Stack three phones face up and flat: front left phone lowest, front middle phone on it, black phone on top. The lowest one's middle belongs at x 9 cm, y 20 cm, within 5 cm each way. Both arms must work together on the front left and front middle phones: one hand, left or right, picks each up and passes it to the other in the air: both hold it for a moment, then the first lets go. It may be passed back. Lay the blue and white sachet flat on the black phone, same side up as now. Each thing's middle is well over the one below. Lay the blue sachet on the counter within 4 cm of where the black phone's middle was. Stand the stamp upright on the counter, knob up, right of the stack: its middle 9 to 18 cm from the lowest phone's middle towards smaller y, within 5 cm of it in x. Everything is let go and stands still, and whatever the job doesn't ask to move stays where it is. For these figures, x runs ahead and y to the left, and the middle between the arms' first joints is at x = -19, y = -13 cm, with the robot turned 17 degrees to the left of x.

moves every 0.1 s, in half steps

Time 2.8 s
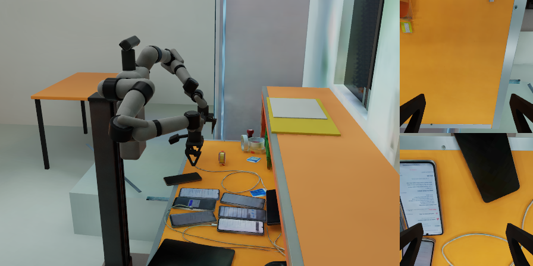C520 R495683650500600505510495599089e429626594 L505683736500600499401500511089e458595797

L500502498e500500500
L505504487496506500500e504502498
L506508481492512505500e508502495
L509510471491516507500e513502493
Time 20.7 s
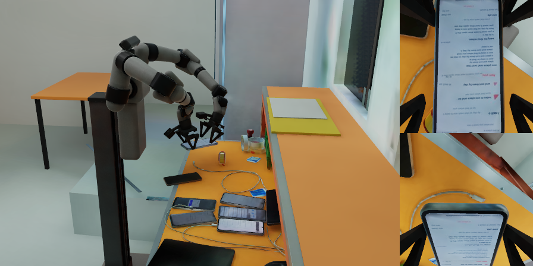C520 R488685699516598509451500587081e466592620 L507681709456586476450499587089e477593778

L502512502
L500512500
L500512500
L502512500
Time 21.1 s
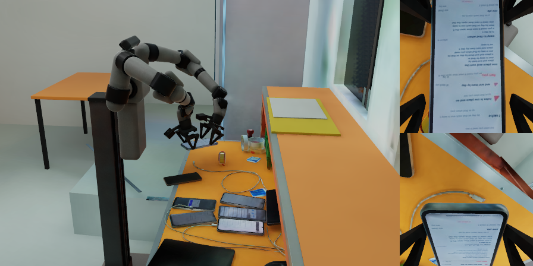C520 R488685699516598509451500587081e466592620 L507684710456587477451498587089e478594778

L502508500
L502504498
hold
hold
hold
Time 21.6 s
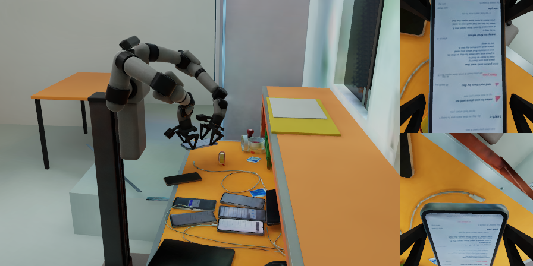C520 R488685699516598509451500587081e466592620 L507684710456587476451498587089e478595778

L500502500500502500460
L500502500500502500460
L500500500500500500460
L500500500500500500460
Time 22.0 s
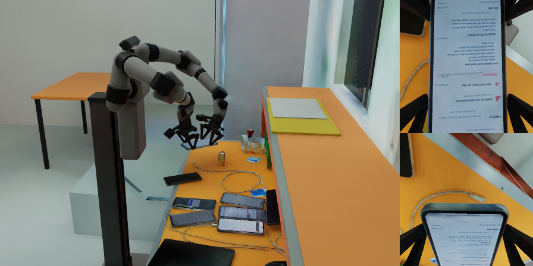C520 R488685699516598509451500587081e466592620 L507685710456587476451499587083e478595777

L500500500500500500460
hold
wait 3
R500500500500500500514
R500500500500500500510
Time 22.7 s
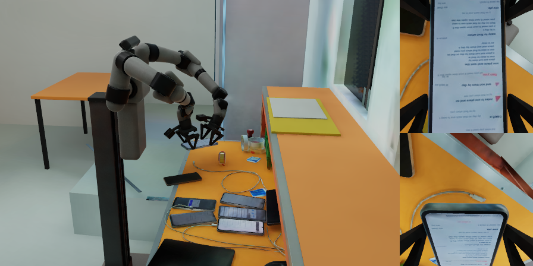C520 R488685699516598509451500587083e466592620 L507685710456587477451499587083e478595778

R500500500500500500509
hold
hold
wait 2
R494474497
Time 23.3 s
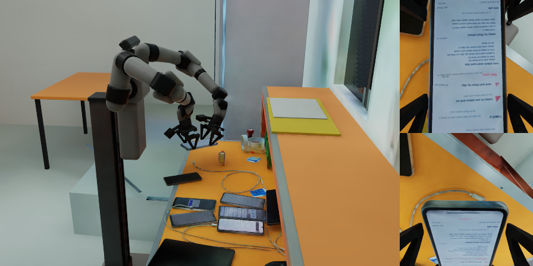C520 R488685699516598509450500587088e465591620 L507685710456587477451499587083e478595778

R491446493
R489436487
R492444481
R491470487
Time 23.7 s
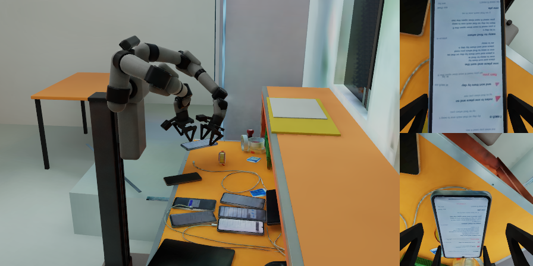C520 R484674698515598510450499586088e461584618 L507685710456587477451499587083e478595778

R501488492
R504498496
R504500496
R504500496
R504500496
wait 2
L505506510500496500490e498502502
L522526538498480504490e495508509
L544548576497462506490e490514515
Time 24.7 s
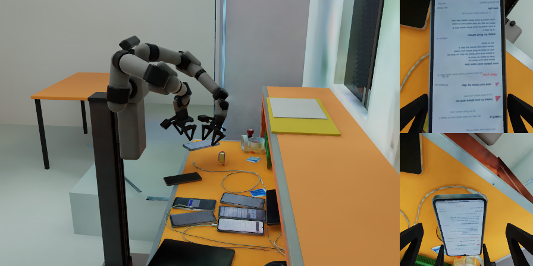C520 R484673698516598509450500587088e460583618 L511687713457586472444500583083e478596778

L553570619497446506490e484520524
L550578650500438504490e481522526
L545572662502438502490e479520526
L537558659502444498490e482520522
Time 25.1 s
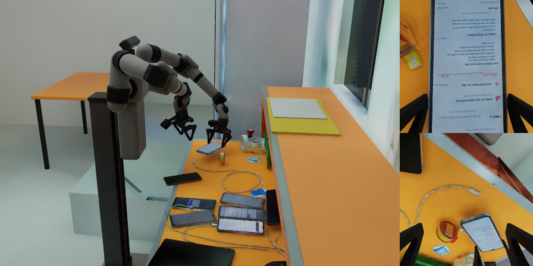C520 R484673698516598509450500587088e460583618 L521702743471586457416498554083e474600783

L524542634504454496490e484516518
L513524587504472498490e489508511
L503508532500490500490e496504504
hold
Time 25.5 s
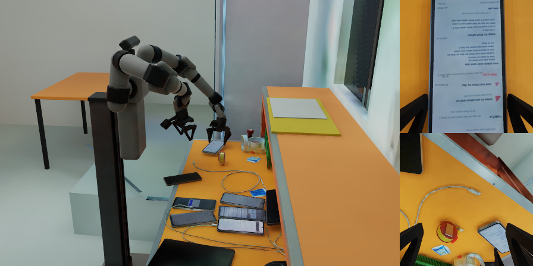C520 R484673698516598509450500587088e460583618 L523707760480587456407497538083e472602785

L503496490
L501496494
L501498494
L502498496
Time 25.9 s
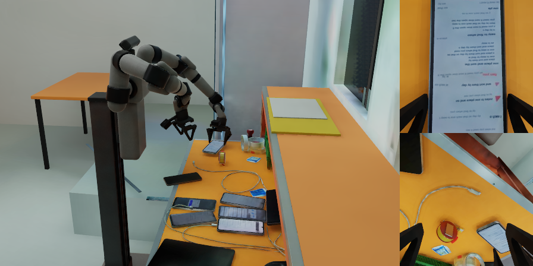C520 R484673698516598509450500587088e460583618 L523707759480587455407498538083e472602785

L502498496
hold
L500504498
L500508498
L500510500
L500512502
L499514506
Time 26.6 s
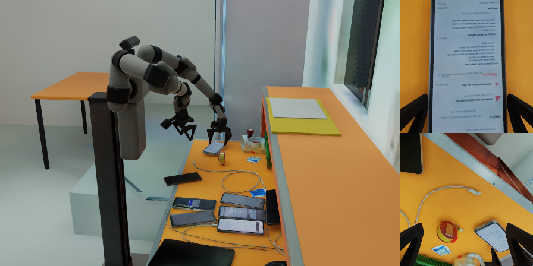C520 R484673698516598509450500587088e460583618 L524707758480586454407499538083e473603785

L499512506
L499512506
L501514506
L501512506
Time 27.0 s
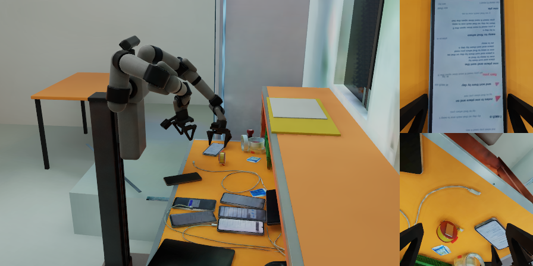C520 R484673698516598509450500587088e460583618 L524710758480586454407499537083e473605784

L498508504
L499504506
L499504508
L499504506
L497504506
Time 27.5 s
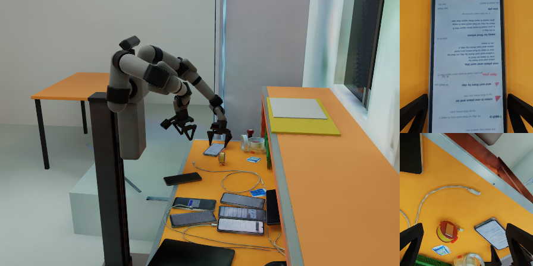C520 R484673698516598509450500587088e460583618 L524710758480586454407499538083e474605784

L497502506
L496502504
L496504504
L498502502
hold
L498502502500500500514
L498502502500500500509
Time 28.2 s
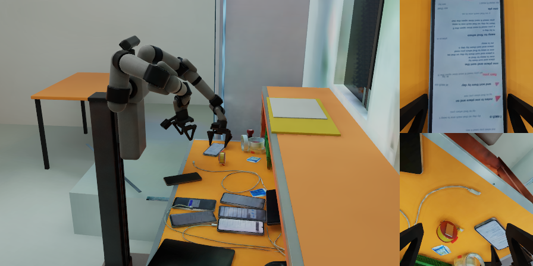C520 R484673698516598509450500587088e460583618 L524710758480587454408499538085e474605784

L500500502500500500508
hold
hold
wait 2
L500480498
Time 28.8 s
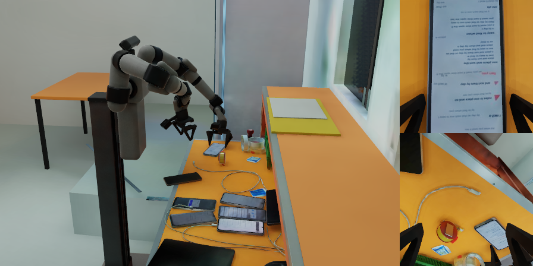C520 R484673698516598509450500587088e460583618 L524710758480587454408499538089e473604784

L500460500
L493436473500508500500
L487422455502516498500
L481424432500524498500
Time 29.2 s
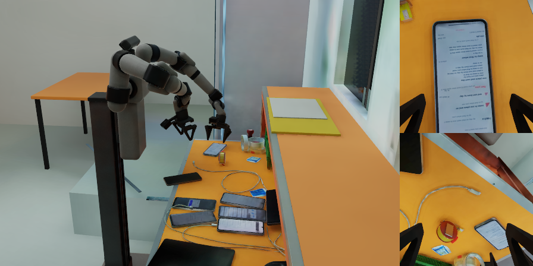C520 R484673698516598509450500587088e460583618 L521699752477587456411500546089e471596785

L482432427500528498500
L479450432502528500500
L477464434502528500500
L478478448502522502500
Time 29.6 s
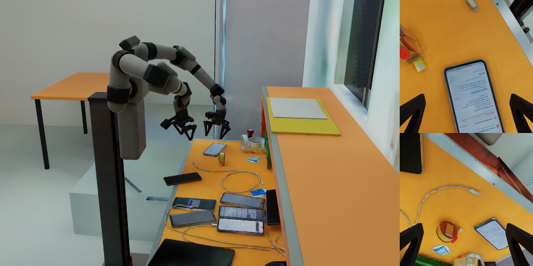C520 R484673698516598509450500587088e460583618 L517689738470586460421501561089e471589783

L478480448502522502500
L476480444502526500500
L478480444502524500500
L478478442502524500500
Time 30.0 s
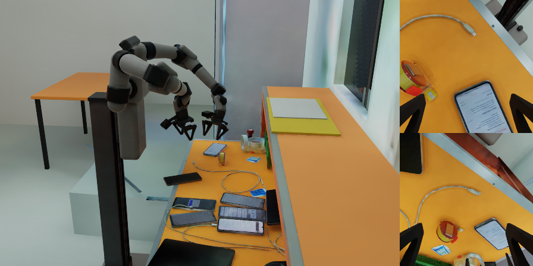C520 R484673698516598509450500587088e460583618 L513685727464586465431501572089e473587780

L478480446502524500500
L478482448502524500500
L487490469502514500500
L489490475502510500500
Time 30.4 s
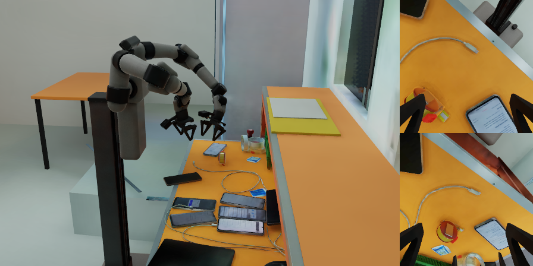C520 R484673698516598509450500587088e460583618 L510683719459586469440500580089e475586777

L489490475502512500500
L489488475502512500500
L491490475502512500500
L494490481502508500500
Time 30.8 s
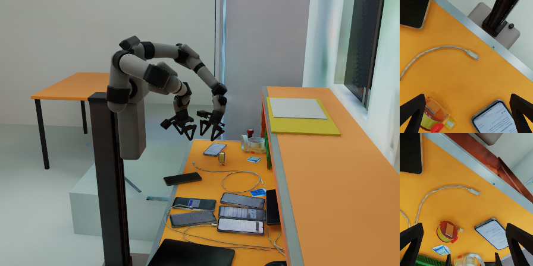C520 R484673698516598509450500587088e460583618 L508681715457586472445500584089e476586775

L496492484502506498500
L497494486502506500500
L497494486502506500500
L495494487500506500500
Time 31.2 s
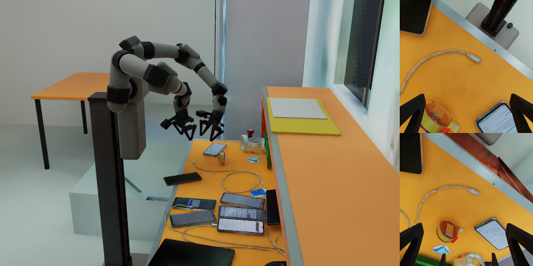C520 R484673698516598509450500587088e460583618 L507680712457586474448499585089e477586774

L497494490
L497494490500504500500
L497494492
L497496494
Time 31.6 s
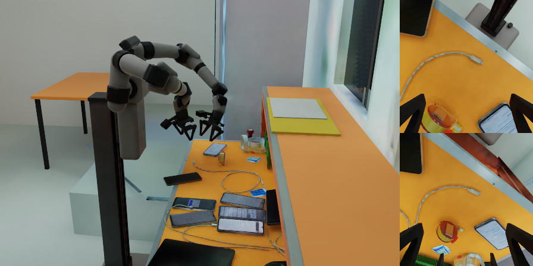C520 R484673698516598509450500587088e460583618 L507680711456586474449500586089e477586773

L498496496
L498496498
L498496498
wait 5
R511508487502506502500e493502495
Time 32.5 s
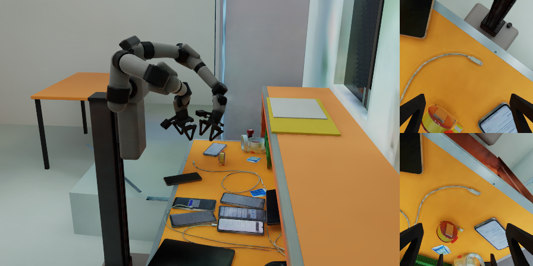C520 R485673697516598509450500587088e459583617 L507680711456586475449499586089e477585773

R539530448504520502500e478506478
R566560386506540503500e455510458
R571590317506556503500e432514443
R549604261506562501500e413514439
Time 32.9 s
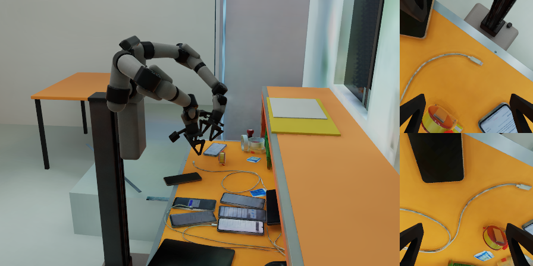C520 R498685671519598509476496597088e450584610 L507680711456586475449499586089e477585773

R507604226502560502500e404510446
R456596215496554504500e403504456
R418574243494544505500e412500469
R402552301494534505500e428498482
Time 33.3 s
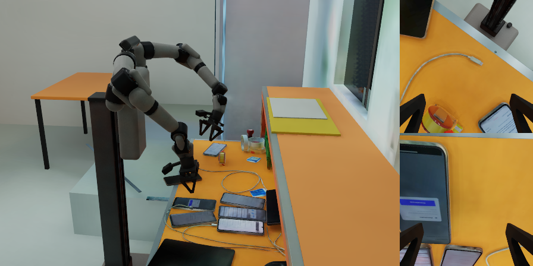C520 R491702617519598499511499599088e433585602 L507680711456586475449499586089e477585773

R425530381496520504500e455498491
R465514457500506502500e483500496
R494504499
R501502506
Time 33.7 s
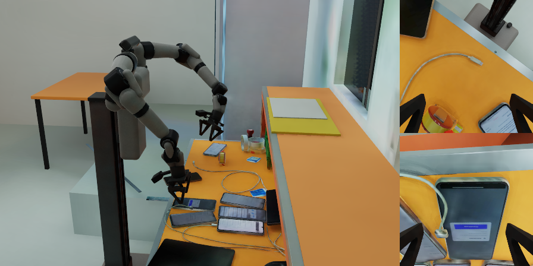C520 R484704606518598497517500599088e428584601 L507680711456586475449499586089e477585773

R499502506
R499504506
R499504506
R498502504
R498502502
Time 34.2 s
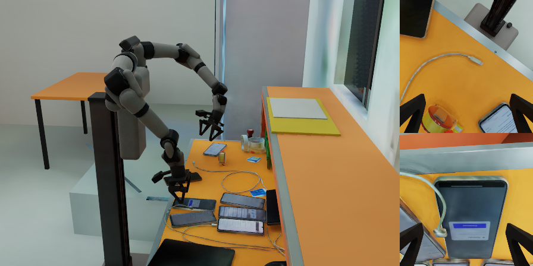C520 R484704606518598497517500599088e428585601 L507680711456586475449499586089e477585773

R498502502
R498502502
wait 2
R498508502500498500460
R498520502500496500460
R498526502500494502460
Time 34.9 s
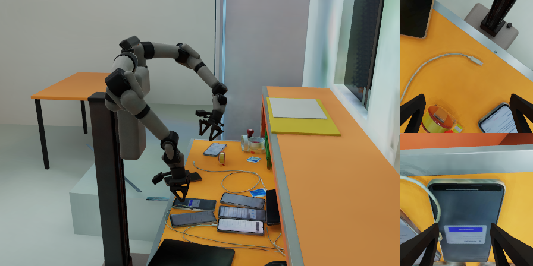C520 R484706608518598498514499599047e429586601 L507680711456586475449499586089e477585773

R496526498500494502477
R500514498500496500493
R500506498
R498500496
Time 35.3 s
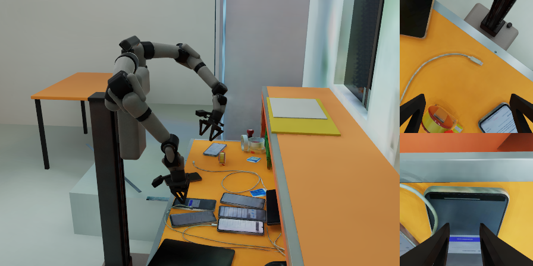C520 R484709608518598499512499599032e431587601 L507680711456586475449499586089e477585773

R494502497
R490504501
R488504505
R490506515
